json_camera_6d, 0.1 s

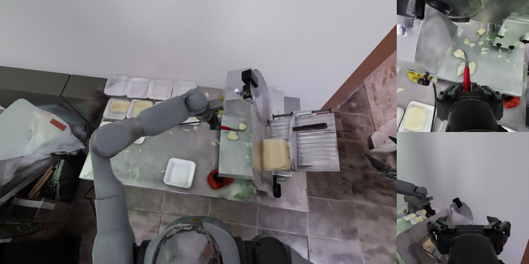R 549 40 690, -50 -65 57, 85 -50 18, 102. L 108 -22 1119, 43 31 85, 14 90 -40, 18. Camera 1247, 0 -41 -91
{"right": {"position": [0.549, 0.040, 0.690], "rotation": [-0.167, -0.575, -0.801, 0.847, -0.499, 0.182], "gripper": 0.102}, "left": {"position": [0.108, -0.022, 1.119], "rotation": [0.894, -0.289, -0.342, 0.139, 0.905, -0.402], "gripper": 0.018}}

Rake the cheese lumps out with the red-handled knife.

{"right": {"position": [0.549, 0.040, 0.690], "rotation": [-0.167, -0.575, -0.801, 0.847, -0.499, 0.182], "gripper": 0.102}, "left": {"position": [0.105, -0.021, 1.119], "rotation": [0.895, -0.286, -0.341, 0.136, 0.906, -0.402], "gripper": 0.000}}
